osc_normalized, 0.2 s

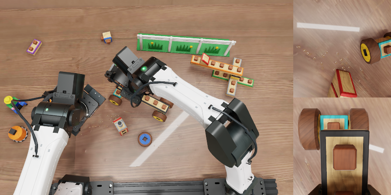R 328 85 103, 17 26 -95, 88 -47 3, 31. L 247 217 164, 36 -4 -93, 70 -65 30, 93. Camera 20 38 903, 33 -1 -94, -2 -100 0

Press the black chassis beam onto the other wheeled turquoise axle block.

[0.001, 0.001, 0.005, 0.006, -0.003, 0.000, 1.00, 0.000, 0.000, 0.000, 0.000, 0.000, 0.000, -1.00]
